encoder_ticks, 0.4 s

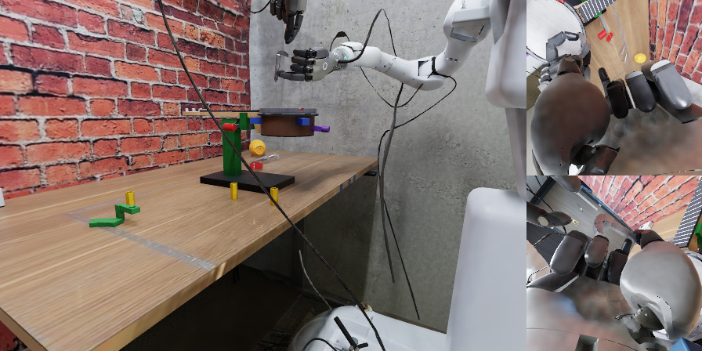R joints -35 -65 -28 -137 -128 19 -27, 481 15 343, 90 43 10, 43 -90 -2, 6, tips -57 -155 224, -57 -169 224, -30 -140 134, -6 -137 139, 10 -146 127. L joints -30 49 58 -110 6 -36 -55, 461 6 441, 32 16 -93, 42 -91 -1, 33, tips -60 149 218, -59 192 219, -28 153 120, -7 157 116, 12 161 110. Camera 28 820 242, 52 -83 -22, -85 -53 0
1654,1311,1735,490,588,2263,1735,6,-57,-155,224,-57,-169,224,-30,-140,134,-6,-137,139,10,-146,127,1707,2604,2713,796,2120,1633,1420,33,-60,149,218,-59,192,219,-28,153,120,-7,157,116,12,161,110

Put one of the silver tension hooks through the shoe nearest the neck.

1656,1313,1733,491,586,2263,1734,0,-58,-155,224,-57,-168,223,-30,-140,134,-6,-137,139,10,-146,127,1741,2620,2702,812,2163,1555,1484,35,-60,150,218,-59,192,219,-28,153,120,-7,157,116,12,161,110
